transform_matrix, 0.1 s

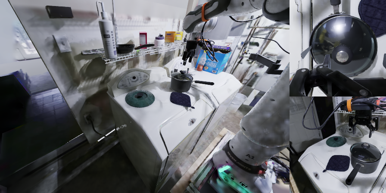R 530 -274 242, 2 -4 -100, -13 99 -4, 88. Camera 79 477 499, 65 -49 -58, -59 -81 1
matrix: -0.991 -0.135 0.018 0.530 -0.136 0.990 -0.038 -0.274 -0.013 -0.041 -0.999 0.242; gripper: 0.088

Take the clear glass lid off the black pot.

matrix: -0.986 -0.169 0.004 0.545 -0.169 0.986 -0.015 -0.290 -0.002 -0.015 -1.000 0.247
